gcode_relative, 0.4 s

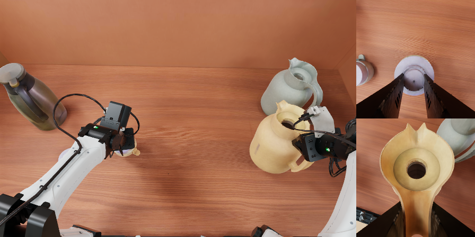R 267 -354 249, 48 15 -87, 28 -96 0, 30. L 327 185 114, 40 5 -91, 13 -99 0, 34. Camera 0 7 840, 50 -2 -87, 0 -100 2

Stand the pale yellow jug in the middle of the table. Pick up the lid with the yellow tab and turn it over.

T1 G91 G1 X18.3 Y38.5 Z18.8 A0.1 B0.0 C-1.5 S5.1
T2 G91 G1 X-4.4 Y8.6 Z57.5 A-19.6 B-17.3 C7.2 S12.0
